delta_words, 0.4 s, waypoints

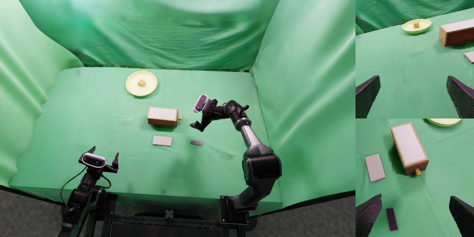R 107 858 486, -54 78 32, 46 -5 89, 100. L -307 901 323, 16 34 93, 96 18 -23, 100. Camera 1019, 1 88 48, 100 -1 0

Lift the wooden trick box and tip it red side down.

R left 67 down 74 away 58 ccw 21 tipleft 9
